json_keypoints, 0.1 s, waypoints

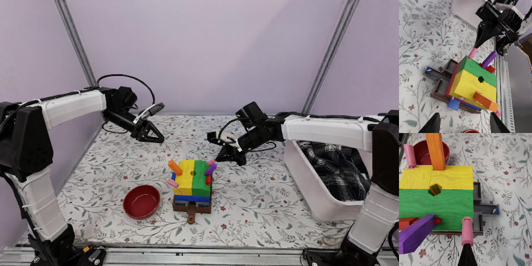R 282 -49 147, 4 71 -70, 100 -3 3, 0. L 319 157 210, -15 -85 -50, -81 -18 55, 55. Camera -172 9 649, 77 2 -64, 2 -100 -1
{"right": {"points": [277.2, -134.5, 231.3, 272.5, -49.2, 146.5, 292.4, -49.8, 147.1]}, "left": {"points": [337.1, 259.2, 269.9, 288.2, 150.2, 230.6, 349.5, 163.7, 188.9]}}

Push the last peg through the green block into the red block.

{"right": {"points": [277.3, -149.6, 247.1, 262.1, -64.1, 161.8, 302.1, -65.4, 162.8]}, "left": {"points": [336.9, 259.3, 269.9, 288.4, 150.0, 231.0, 349.1, 163.8, 189.0]}}
